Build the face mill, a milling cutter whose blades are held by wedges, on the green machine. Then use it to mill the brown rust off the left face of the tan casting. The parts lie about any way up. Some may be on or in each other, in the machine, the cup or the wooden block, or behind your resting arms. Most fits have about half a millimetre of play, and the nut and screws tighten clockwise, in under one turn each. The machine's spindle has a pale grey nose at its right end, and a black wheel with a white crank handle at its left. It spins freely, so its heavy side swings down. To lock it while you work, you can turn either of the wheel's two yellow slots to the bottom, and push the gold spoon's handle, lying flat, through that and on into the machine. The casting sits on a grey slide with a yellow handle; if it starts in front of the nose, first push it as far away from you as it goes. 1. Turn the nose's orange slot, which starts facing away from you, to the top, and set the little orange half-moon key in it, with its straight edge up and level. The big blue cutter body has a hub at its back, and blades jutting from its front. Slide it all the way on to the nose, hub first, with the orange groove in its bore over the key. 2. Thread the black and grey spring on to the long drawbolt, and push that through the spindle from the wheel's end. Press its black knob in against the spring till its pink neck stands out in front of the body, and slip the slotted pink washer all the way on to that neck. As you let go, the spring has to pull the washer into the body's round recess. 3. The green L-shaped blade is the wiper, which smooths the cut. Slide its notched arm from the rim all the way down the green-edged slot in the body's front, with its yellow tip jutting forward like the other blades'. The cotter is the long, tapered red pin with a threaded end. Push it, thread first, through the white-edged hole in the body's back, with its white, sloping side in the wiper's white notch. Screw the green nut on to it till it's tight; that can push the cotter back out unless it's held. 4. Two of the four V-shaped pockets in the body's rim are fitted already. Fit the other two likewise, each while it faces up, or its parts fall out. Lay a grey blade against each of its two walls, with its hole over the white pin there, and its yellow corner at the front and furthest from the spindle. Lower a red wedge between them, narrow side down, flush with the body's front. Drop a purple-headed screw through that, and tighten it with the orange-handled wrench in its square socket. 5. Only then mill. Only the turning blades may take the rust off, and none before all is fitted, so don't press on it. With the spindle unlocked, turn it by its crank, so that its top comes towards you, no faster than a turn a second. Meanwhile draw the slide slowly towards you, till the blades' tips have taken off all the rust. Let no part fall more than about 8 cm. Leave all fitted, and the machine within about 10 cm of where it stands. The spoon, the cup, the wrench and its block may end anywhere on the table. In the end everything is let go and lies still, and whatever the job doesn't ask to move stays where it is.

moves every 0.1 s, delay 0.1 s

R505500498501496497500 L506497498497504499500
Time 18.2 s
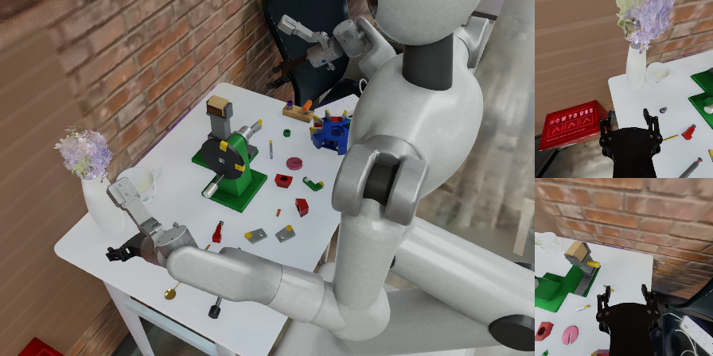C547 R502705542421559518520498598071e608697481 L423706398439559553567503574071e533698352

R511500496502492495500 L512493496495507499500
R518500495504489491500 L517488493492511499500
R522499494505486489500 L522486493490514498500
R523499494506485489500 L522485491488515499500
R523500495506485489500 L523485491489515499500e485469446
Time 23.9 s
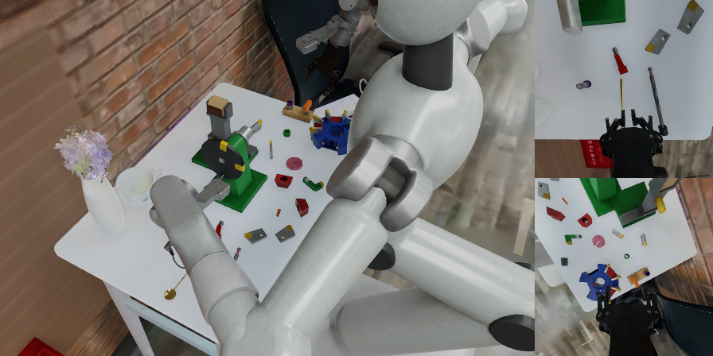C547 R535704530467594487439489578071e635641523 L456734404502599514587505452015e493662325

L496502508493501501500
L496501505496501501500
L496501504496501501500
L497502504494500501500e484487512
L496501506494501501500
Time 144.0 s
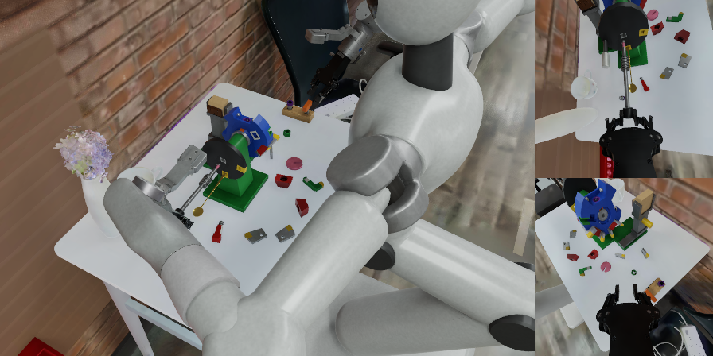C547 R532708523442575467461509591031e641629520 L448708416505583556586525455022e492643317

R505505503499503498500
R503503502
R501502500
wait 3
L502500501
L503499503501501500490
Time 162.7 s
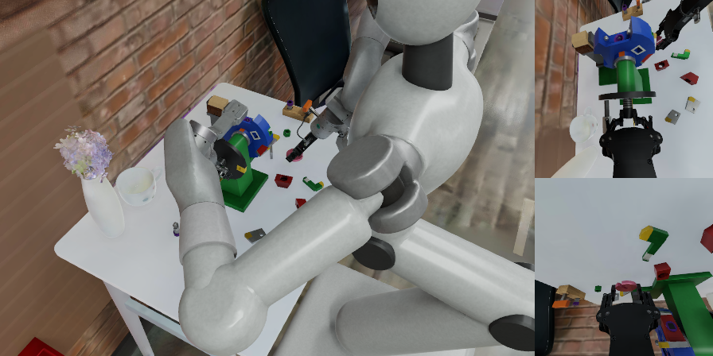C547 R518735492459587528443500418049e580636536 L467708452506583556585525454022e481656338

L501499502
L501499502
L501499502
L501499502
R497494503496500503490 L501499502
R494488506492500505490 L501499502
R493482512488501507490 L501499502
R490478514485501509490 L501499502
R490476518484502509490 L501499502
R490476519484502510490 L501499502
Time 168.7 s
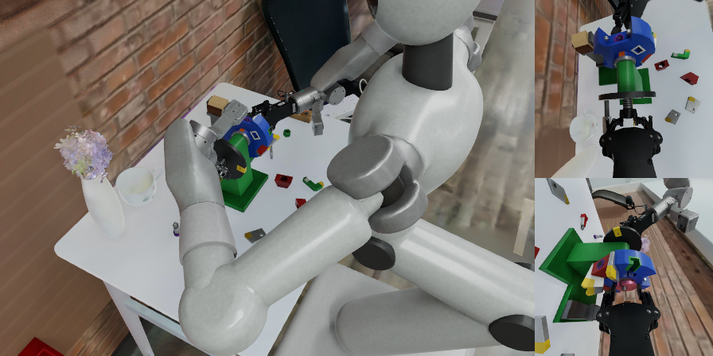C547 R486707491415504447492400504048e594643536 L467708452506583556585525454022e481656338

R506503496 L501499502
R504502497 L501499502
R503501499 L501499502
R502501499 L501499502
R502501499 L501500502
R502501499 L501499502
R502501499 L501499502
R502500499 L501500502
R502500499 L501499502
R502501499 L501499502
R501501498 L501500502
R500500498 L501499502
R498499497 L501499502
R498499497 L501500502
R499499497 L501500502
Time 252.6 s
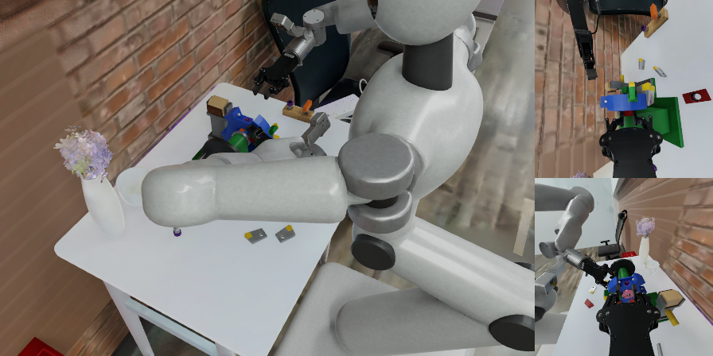C547 R495683496443523422419497558028e606638536 L490703475456542579544587477020e469637375

R500492502511500515500
R501494501511499515500
R500493501511499516500
R500496500510498515500
R501497499510498515500
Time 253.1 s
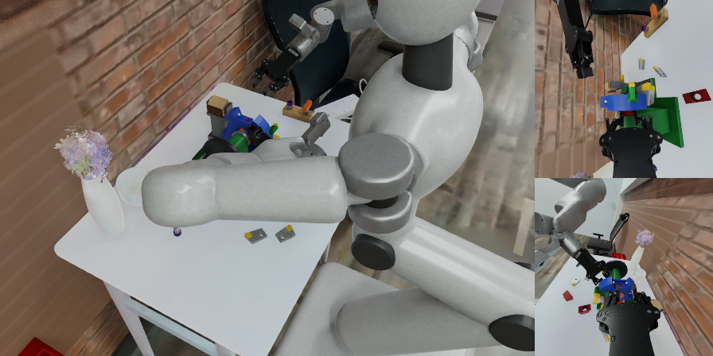C547 R494681497438522425423466554028e609637535 L490703475456542579544587477020e469637375

R501498499511498515500
R502499497511497515500
R501500497511496515500
R502501497510496515500
R501502497510497515500
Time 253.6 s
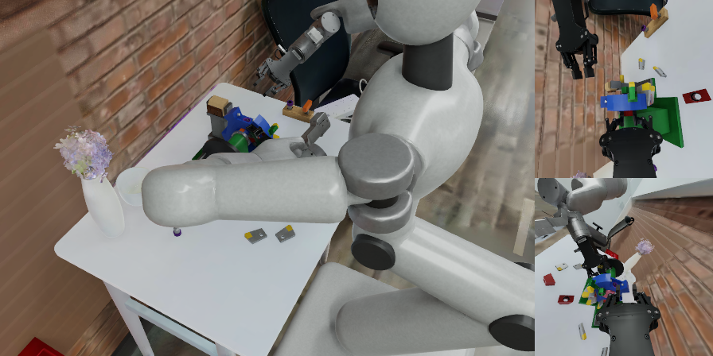C547 R495680495436520426436433537028e610638535 L490703475456542579544587477020e469637375

R501504498510497515500
R502505497510497515500e502510498
R502507498510497515500e503512497
R504510498508497515500
R504511499508498515500
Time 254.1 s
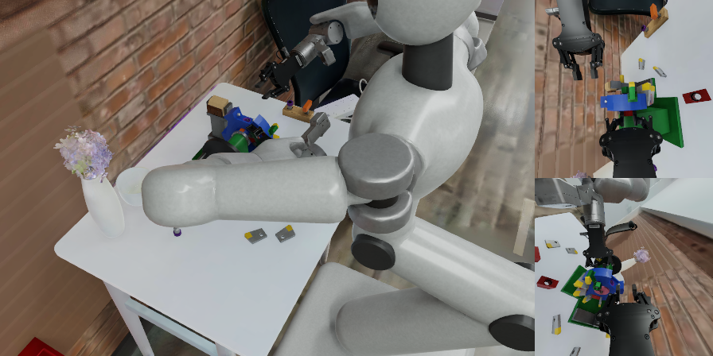C547 R496683494435516426458411518028e611641534 L490703475456542579544587477020e469637375

R504511499508498515500
R504512499508497515500
R504513500507498515500
R503514500507498516500
R504516500507498516500
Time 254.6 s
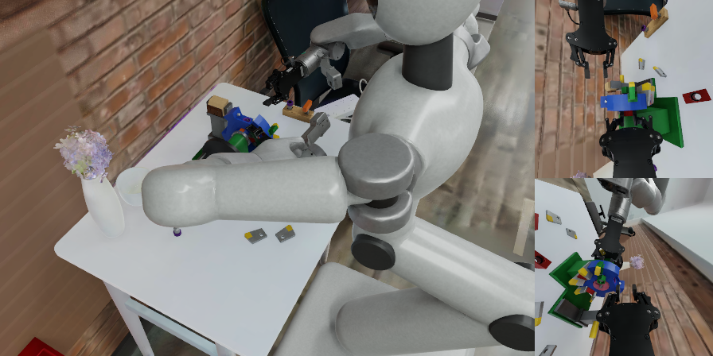C547 R498688494435510425483401502028e611646533 L490703475456542579544587477020e469637375

R504516501507499516500
R504517502506499516500
R504518502506498517500
R504519502507498517500
R504517501506499515500
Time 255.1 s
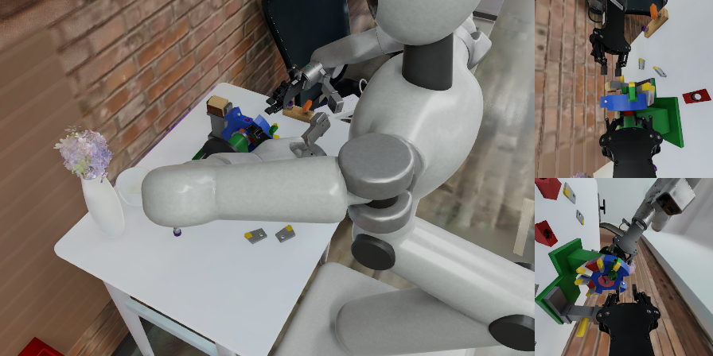C547 R500696495437499423519403486028e608654531 L490703475456542579544587477020e469637375

R502512501503499508500
R501510500503499507500
R501509501504499509500
R502509500503499507500
R501508501502500506500
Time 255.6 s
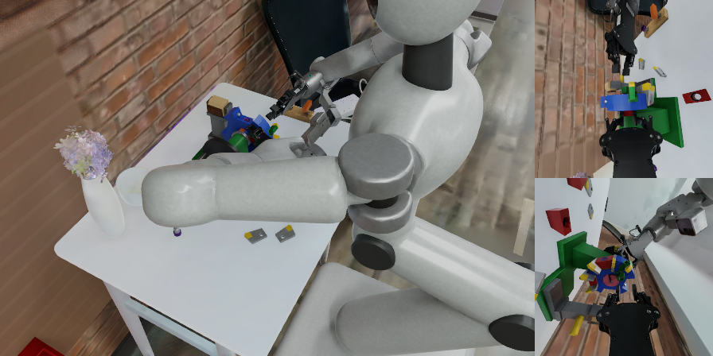C547 R502701495439494421535409480028e605659530 L490703475456542579544587478020e469637375

R500506501501500504500
R499506498502500504500
R498505497502499506500
R498506496502499506500
R498504498501500503500
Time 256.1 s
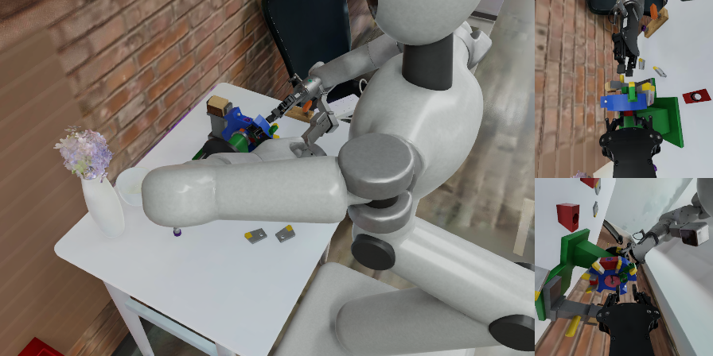C547 R501703494441491420545414476028e603661529 L490703475456542579544587478020e469637375

hold
hold
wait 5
R496500494
R492500489501500501500
R494499490
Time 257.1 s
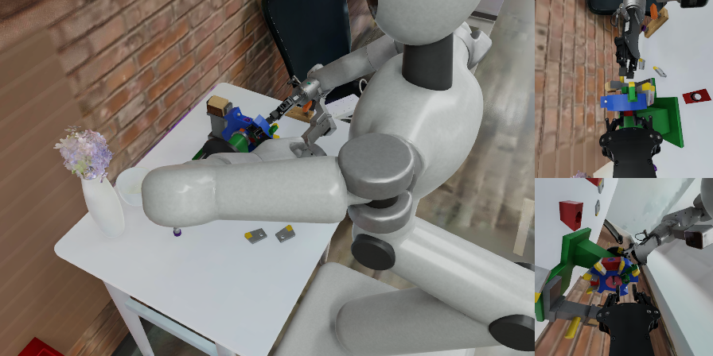C547 R500704492440491420545414476028e602663528 L490703475456542579544587478020e469637375

R495498492
R494498492
R494498492
R495498493501500501500
R496498495
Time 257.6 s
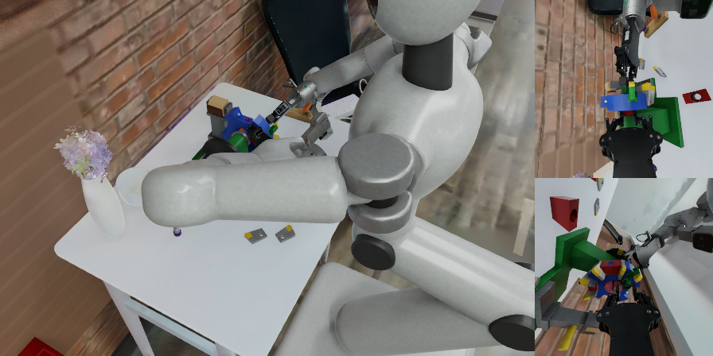C547 R497704489441491420546415476028e601663528 L490703475456542579544587478020e469637375

R497498495
R496498495
R496498494
R496498496
R498498498500500501472
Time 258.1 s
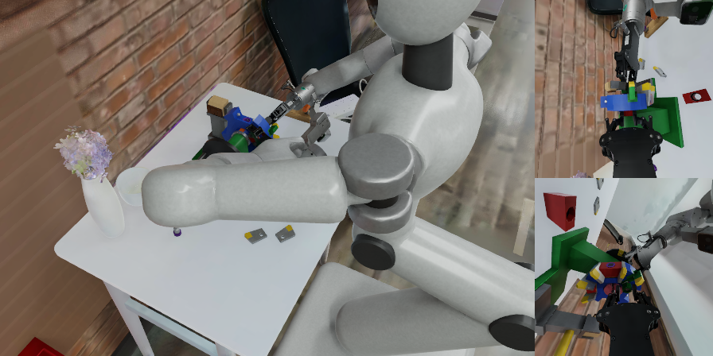C547 R496704487441491420546415475028e600664528 L490703475456542579544587478020e469637375

R499498499500500501472
R499500500501501500480
R499500500500500500480
R499500500500500500480
hold
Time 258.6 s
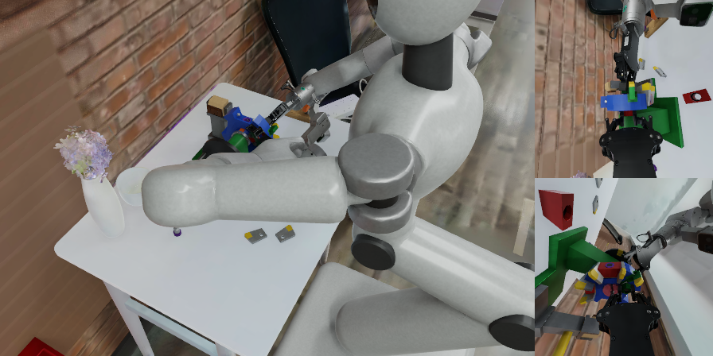C547 R496703486441490420547415476020e600664528 L490703475456542579544587478020e469637375

hold
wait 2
R499500500497500493490
R499500500493500486490
R500500501492500483490
R500500501492500483490
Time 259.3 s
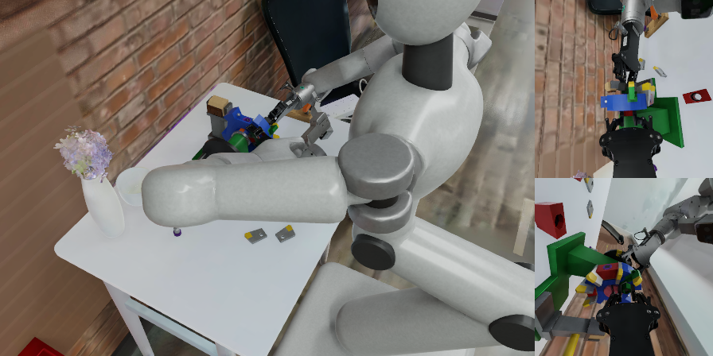C547 R496703486439493421531406484020e601663528 L490703475456542580544587478020e469637375

R501501502492500484490
R501501502492500484490
R500501502492500483490
R500501501493500483490
R500501501493501483490
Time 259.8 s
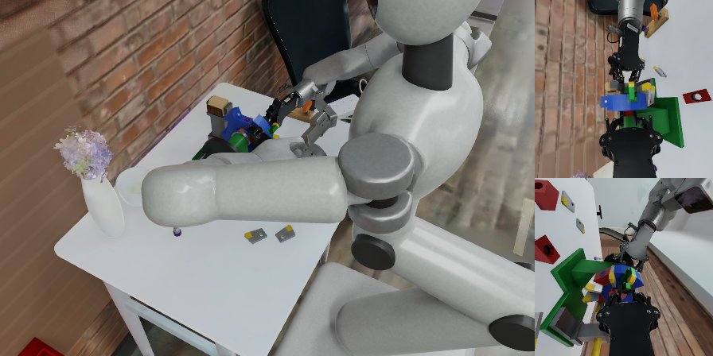C547 R496703486438498421504400499020e602660530 L490703475456542580544587478020e469637375

R500501502493501484490
R501501503493500484490
R501501503492500483490
R501501503492500483490
R500501501493500484490
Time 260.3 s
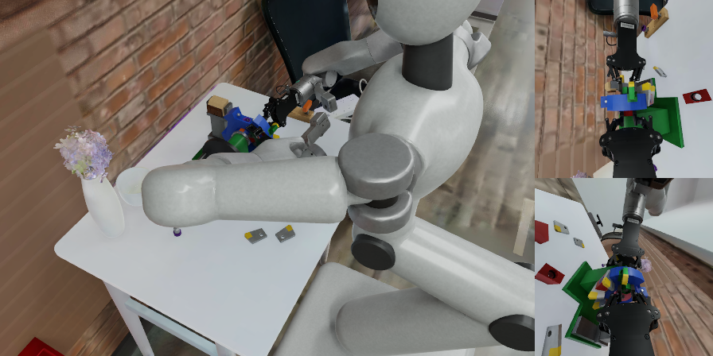C547 R496703486439505421470406517020e602657531 L490703475456542580544587478020e469637375

R499502500493500484490
R499502500493500484490
R499501501493499483490
R500501502493499483490
R501501504493500484490
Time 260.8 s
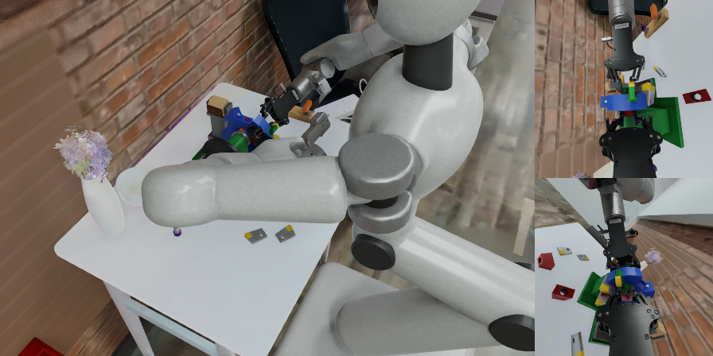C547 R496703486441510420445422530020e600652533 L490703475456542580544587478020e469637375

R501501504493500484490
R500502502493500483490
R498502500493500483490
R498502499493500483490
R498502499493500483490e497502500
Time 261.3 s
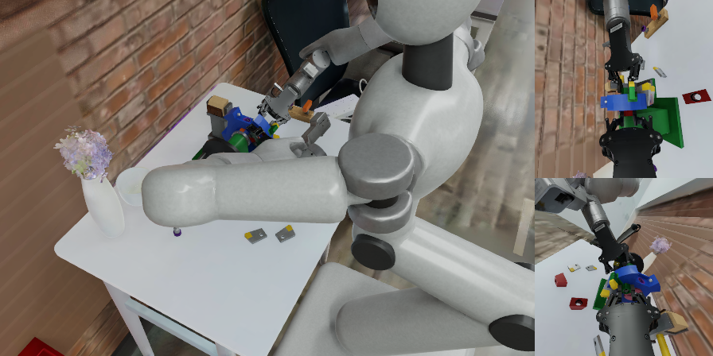C547 R496703486445514418425448541020e596647535 L491703475457542580544587478020e469637375

R499502499492500483490e498504499
R500502500491500483490
R500502501492500483490
R500502501492500483490
R500502501492500483490
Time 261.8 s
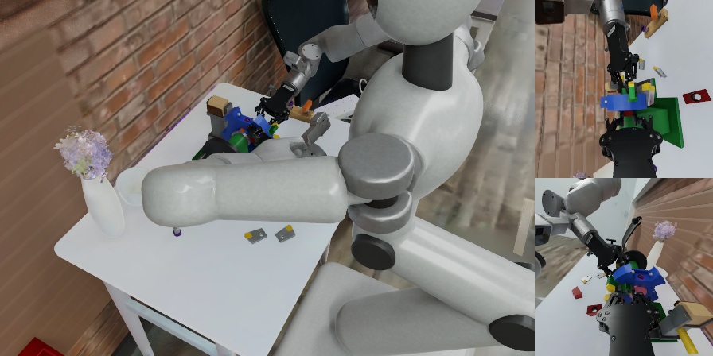C547 R496702486450517415414481546020e594647535 L490703475457542580544587478020e469637375

R500502501492500484490
R500502500492500484490
R499503499492500483490
R499503498492500483490
R499503498491500483490
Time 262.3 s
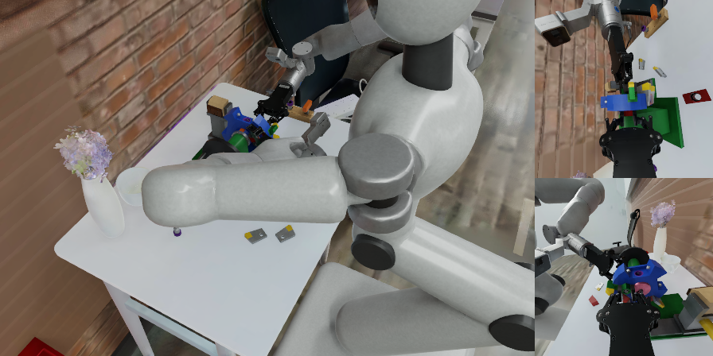C547 R496702486456517412413515547020e591647535 L490703475457542580544587478020e469637375

R499503499493500485490
R500503499495500488490
R500500500500500500490
R500500500500500500490
hold
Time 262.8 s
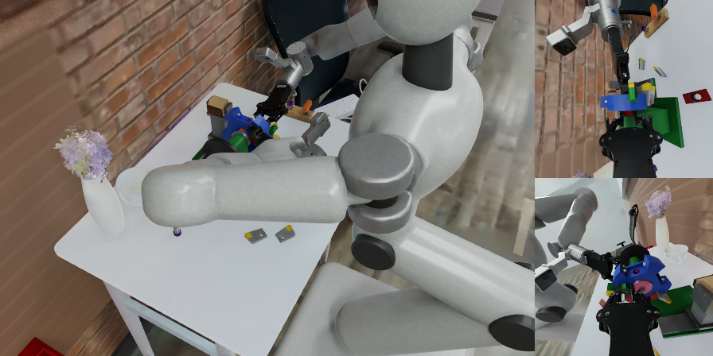C547 R495702486459516410417533544020e589647535 L490703475456542580544587478020e469637375

hold
hold
hold
R500501500499500497490
R500501500497500494490
R500501500497500494490
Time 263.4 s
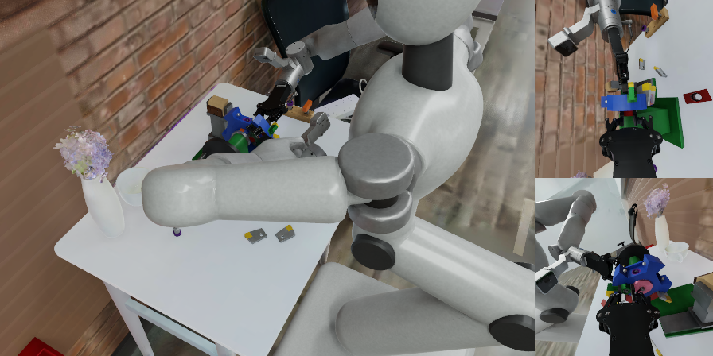C547 R495702486459516410419539544021e588647535 L490703475456542580543587478020e469637375

R500501500497500493490
R500501500498500496490
hold
hold
hold
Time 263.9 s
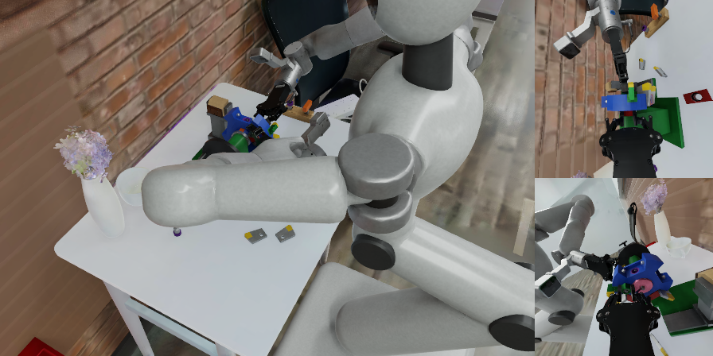C547 R495702486460516410421544542021e587647535 L490703475456542580543587478020e469637375

R500501500498500497490
R500501500497500494490
R500501500497500493490
R500501500497500493490
R500500500498500496490
hold
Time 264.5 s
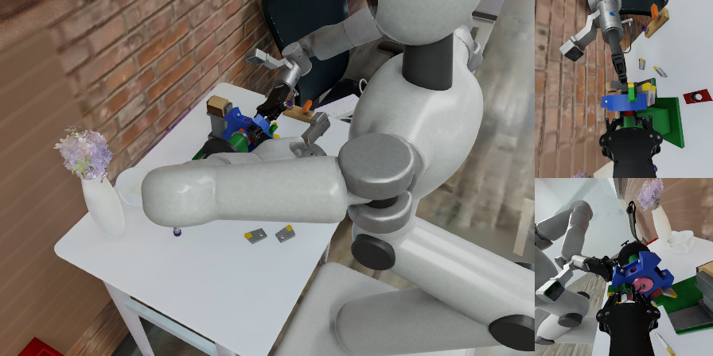C547 R495702486462515409425553540022e586647535 L490703475456542580543587478020e469637375

hold
hold
R500500500502500503490
R500500500504500507490
R500500500503500505490
hold
